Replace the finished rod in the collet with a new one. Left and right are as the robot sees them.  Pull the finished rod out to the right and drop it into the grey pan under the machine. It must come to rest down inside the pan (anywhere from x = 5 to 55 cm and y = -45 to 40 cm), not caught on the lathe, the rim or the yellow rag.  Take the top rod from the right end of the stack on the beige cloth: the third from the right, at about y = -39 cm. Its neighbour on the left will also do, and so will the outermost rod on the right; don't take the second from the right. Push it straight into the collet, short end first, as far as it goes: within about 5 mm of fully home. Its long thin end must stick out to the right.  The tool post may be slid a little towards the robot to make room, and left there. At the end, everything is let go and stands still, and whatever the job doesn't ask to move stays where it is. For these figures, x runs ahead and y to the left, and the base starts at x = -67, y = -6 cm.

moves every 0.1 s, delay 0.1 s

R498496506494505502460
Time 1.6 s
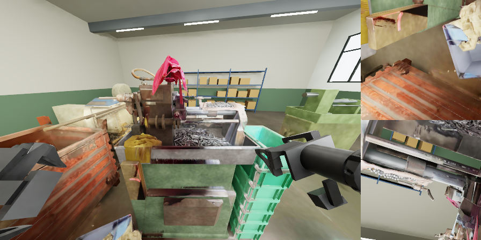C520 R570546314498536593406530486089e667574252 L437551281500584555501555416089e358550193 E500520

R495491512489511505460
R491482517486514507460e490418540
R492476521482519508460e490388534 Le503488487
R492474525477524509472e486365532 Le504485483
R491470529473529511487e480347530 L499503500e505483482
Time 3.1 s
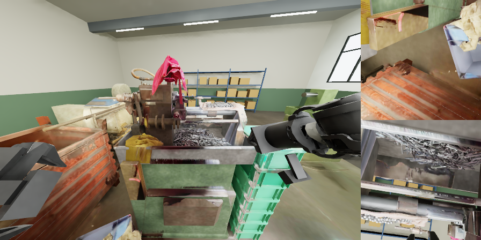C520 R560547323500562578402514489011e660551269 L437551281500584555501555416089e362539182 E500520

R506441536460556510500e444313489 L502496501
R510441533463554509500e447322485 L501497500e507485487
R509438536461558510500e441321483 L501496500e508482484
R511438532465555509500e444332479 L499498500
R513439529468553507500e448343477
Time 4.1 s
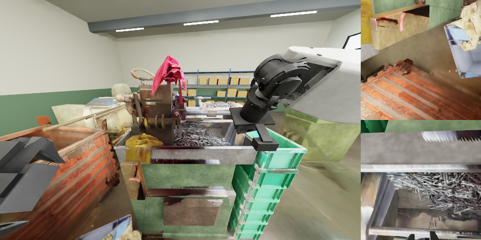C520 R555544332512584553401507510011e651524276 L438548281501584555500555416089e364533177 E500520

R503434533474552514500e448385488 L501489500
R508442522483541507500e460402484 L501493500e507474486
R503446524484538507500e463417492 L501488500e509468483
R497456524485534510500e467433501 L500487498
R495466518490524505500e476449508 L500488498
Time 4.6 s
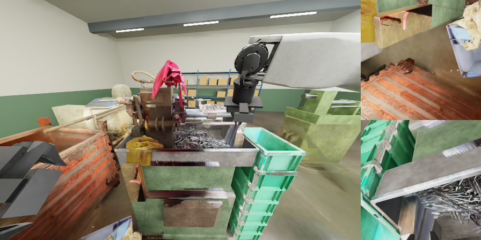C520 R554538339519594527410506543011e639503275 L435549283501583556500556417089e363530175 E500520

R491473516493514503500 L501484500
R487482510490511505500 L501481499e507459487
R487483517490514509500 L501475500e508456487
R493487512492509502500 L500484499
R492488511492509502500e491477518 L499488500
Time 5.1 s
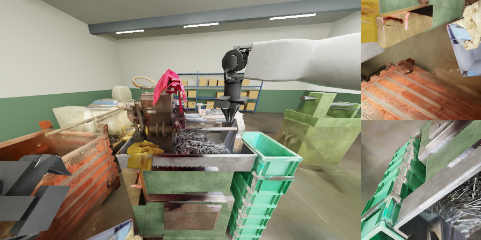C520 R554537350511599506428504570011e634497284 L440554285501583555500555417089e370526173 E500520

R488485513489512504500e489474521 L500485499e503460494
R485481518488516506500e485473523 L501478500e504456493
R486480519488516506500e485473523 L500477500e504455494
R485480518489515506500e486474522 L501479499
R485481519489515506500e485480519 L501479499
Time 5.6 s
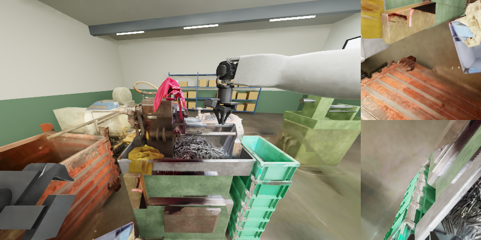C520 R547544357498599489448508585011e627504290 L437561285500583555500555417089e369525170 E500520

R484481519489516506500e485481519 L501479499e502466497
R483481519490516507500 L500478500
R483481519491516507500 L500478500
R483483520492516507500 L501480500
R483484520491516507500 L501482500
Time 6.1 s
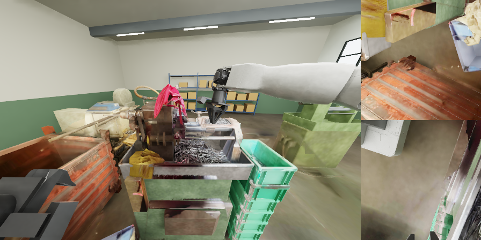C520 R539547367480595478474517595011e619509297 L436564285501584554499554416089e368525171 E500520

R483486520491516507500e484496513 L501483500e505478496
R483485519491516507500 L501481501e506479495
R482484519492516508500 L500481501
R482484519493516508500 L499483501
R483484520493516508500 L501484500
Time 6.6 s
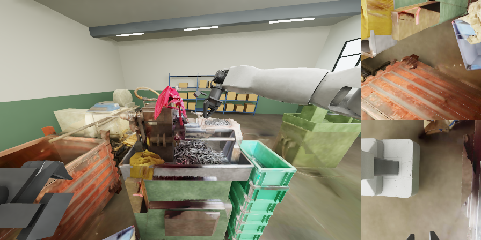C521 R536545376460588473498529596011e617514302 L440560283500584555500555416089e375525167 E500520

R483487520493516508500 L501483500
R482487520492516508500e490517513 L502484500
R488491512495509505500e493515510 L502489500e506486496
R490495511496508504500 L501490501e507485495
R492497512495510503500 L500490500
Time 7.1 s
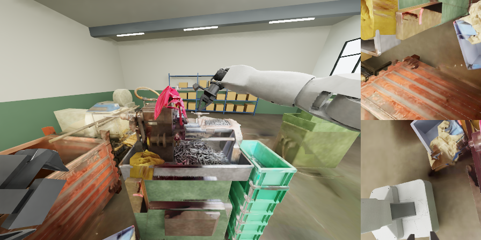C521 R529538384444579476518540590011e613518307 L441554283501584555500555416089e375523167 E500520

R489491512495510505500 L500488501
R492491506498505502500 L501492500
R491484504500504502500 L502494500
R491486504500502504500 L502494500
R495491503499502503500 L502492500e505466494
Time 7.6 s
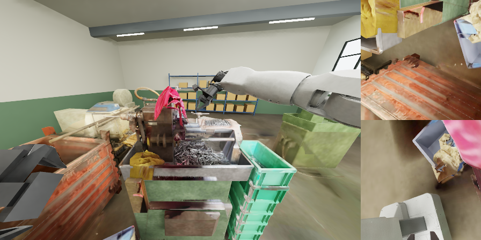C521 R526538388437575478525546585011e611516306 L440552283500584555501555416089e376521167 E500520

R497497500498503500500e508479502 L502494500e505462493
R497495501499502501500e509476502 L500494498e504459494
R498492500497504500500e510473502 L501492499e500460499
R498490502498503502500e508473502 L501489501e499460500
R498490501497504500500e508473502 L501491499e498459501
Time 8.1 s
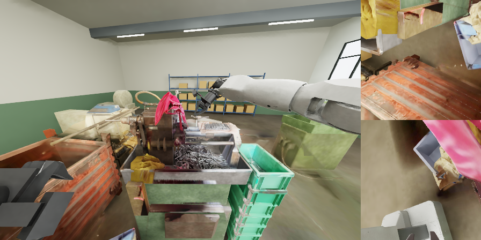C521 R519547389433572482528547584011e606520305 L433562284502584555500555416089e369520166 E500520

R497491502498503501500e507474502 L501490499e498459502
R497492501497504499500e507473502 L501490499e498458503
R496491501497504500500e506474502 L501490500e497457505
R496490502497505501500e506474502 L501491499e497457506
R498491501497504500500e505479502 L501491499e497468505
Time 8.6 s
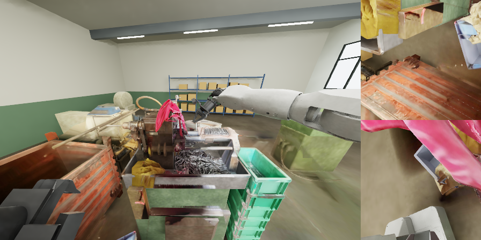C520 R522557393432571483531549582011e612525308 L437572286502584555499555416089e373519167 E500520

R500492499497502499500e503485501 L500491499e497479504
R500492499 L502491500
R498492498e499496500 L503490501e503491499
R498495499e499501499 L501493502e506495496
R499496498e499504499 L501494500e508497494
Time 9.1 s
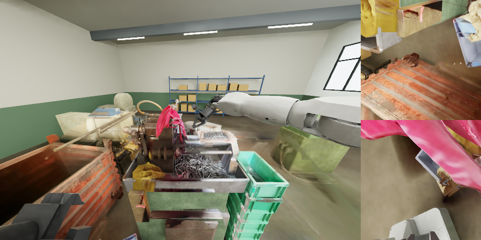C520 R517566392431571484533551579011e609529308 L433581285501584555500555416089e367521169 E500520

R499496499e498508499 L499497499e508506492
Re498511498 Le504518493
Re498512499 Le504520494
Re498513499 Le504520493
Re498513499 Le505520493
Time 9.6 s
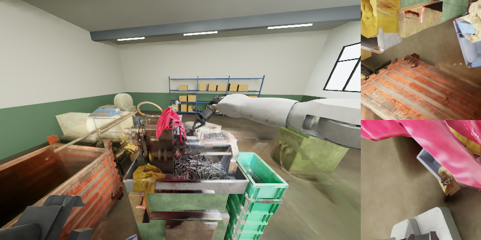C521 R516564393432571483533551579011e610525310 L433579285500584554500554416089e368515169 E500520

Re498513498 Le505520493
Re498513498 Le505521492
Re498512498 Le505521492
Re498512498 Le504521492
B503496502
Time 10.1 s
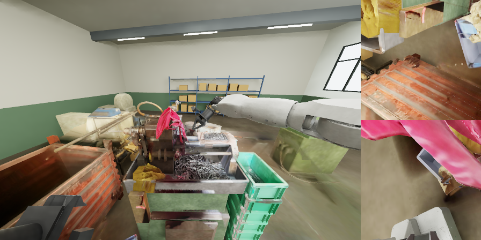C521 R516564393432571483533551579011e610526310 L433579285501584555500555416089e368514169 E500520

B506492504
B509488506
B512485507
B513484507
B513484507
B513484507
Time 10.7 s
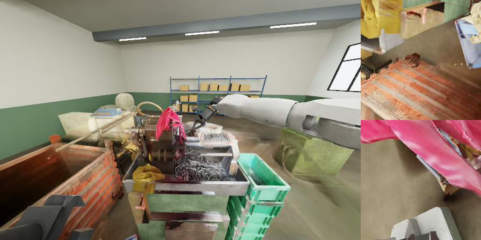C520 R522570391431571483534551579011e614531306 L438584284501584555499555416089e372520169 E500520

B512484507
B512484507
B512484507
B512484507
B513484507
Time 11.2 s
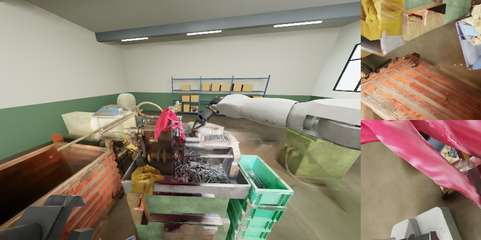C520 R517570390432571483533551579011e610531307 L434584282501584555500555416089e369520167 E500520

B513484507
B513484507
B512484507
B512484507
B512484507
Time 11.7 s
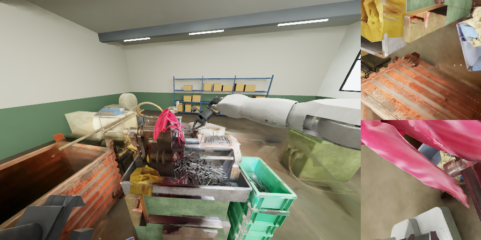C521 R521569390432571483533551579011e614530307 L438584282501584555500555416089e373519166 E500520

B512485507
B513485507
B513485507
B513484507
B512484507
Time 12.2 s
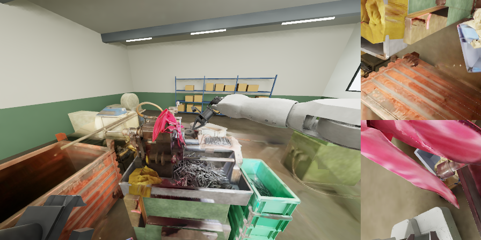C520 R519569393432571483533551579011e612530309 L436583285501584555500555416089e371519170 E500520

B512484507
B512484507
B512484507
B513484507
B513484507
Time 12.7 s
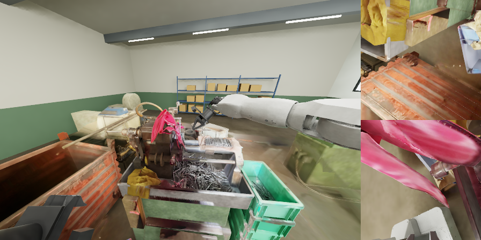C520 R520569392432571483533551579011e613530309 L437583284500584555500555416089e372519168 E500520

B513484507
B512484507
B512484507
B512484507
B512484507
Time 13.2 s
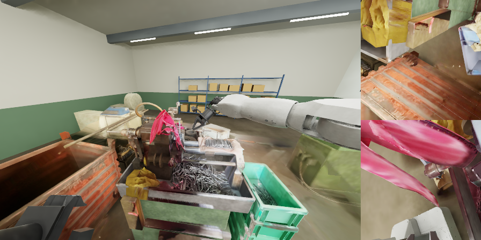C520 R521567393431571483533551579011e614529309 L437582285501584555500555416089e372518170 E500520

B512484507
B513484507
B513484507
B513484507
B512484507
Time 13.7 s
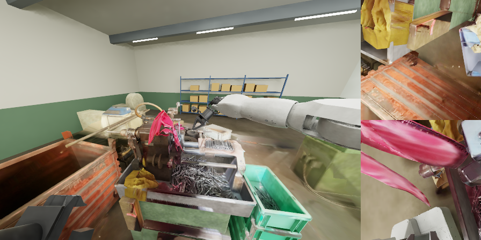C520 R518565394432571483533551579011e611526311 L435580286501584555500555416089e370515171 E500520

B512484507
B512484507
B512484507
B512484507
B512484507
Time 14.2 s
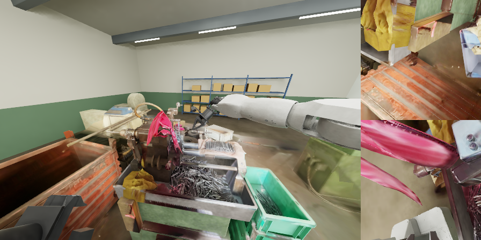C520 R519570393432571483533551579011e612531310 L436584285501584555500555416089e371520170 E500520

B513484506
B513484507
B513484507
B512484507
B512484507
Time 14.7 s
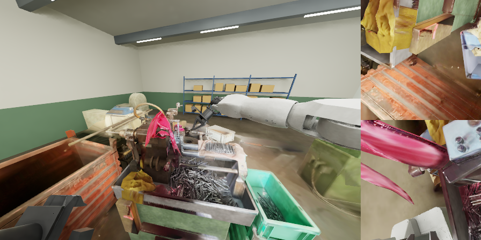C520 R520569392432571483533551579011e613531309 L437584284501584555500555416089e372520169 E500520

B512484507
B512484507
B512484507
B512484507
B512484507
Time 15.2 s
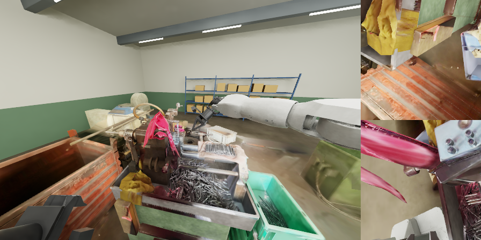C521 R519569393432571483533551579011e613531310 L436584285500584555500555416089e372519169 E500520

B513484507
B513484507
B513484507
B512484506
B512484506
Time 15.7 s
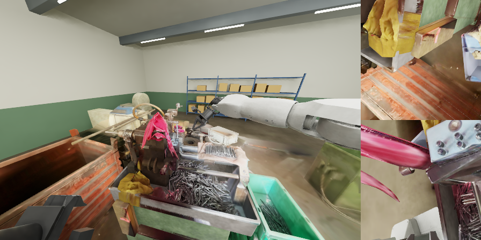C521 R519570390431571484534551579011e611532306 L434585284501584555499555416089e368520169 E500520

B512484507
B512484507
B512484507
B512484507
B512484507
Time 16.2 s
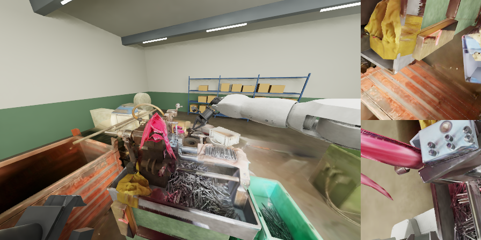C521 R520569392432571483533551579011e613531310 L437584284500584555500555416089e372519169 E500520

B513484507
B513484507
B513484507
B512484507
B512484507
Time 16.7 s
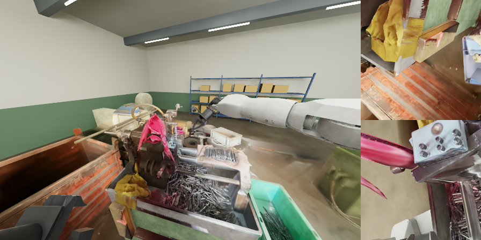C520 R521568394431571483534551579011e613529310 L437583287501584555499555416089e371518172 E500520

B512484507
B512484507
B512484507
B512484507
B512484507
